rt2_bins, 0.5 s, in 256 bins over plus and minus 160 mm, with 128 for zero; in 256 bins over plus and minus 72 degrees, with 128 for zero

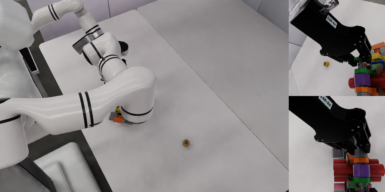R 316 -13 162, 20 20 -96, 71 -70 0, 27. L 368 44 163, 20 -72 -66, -50 50 -70, 22. Camera 115 -540 935, 29 50 -82, 86 -51 0

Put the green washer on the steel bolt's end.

0 131 131 128 128 128 128 195 128 128 128 128 128 128 219
